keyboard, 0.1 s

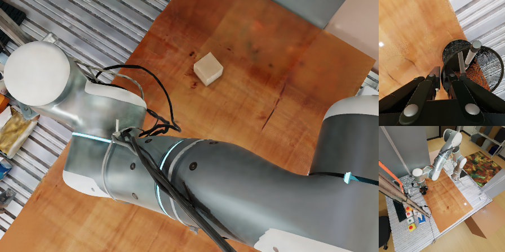R -224 958 189, 0 100 3, -45 -3 89, 4. Camera 1069, 0 98 18, 100 0 0

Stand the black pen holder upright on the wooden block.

> x4
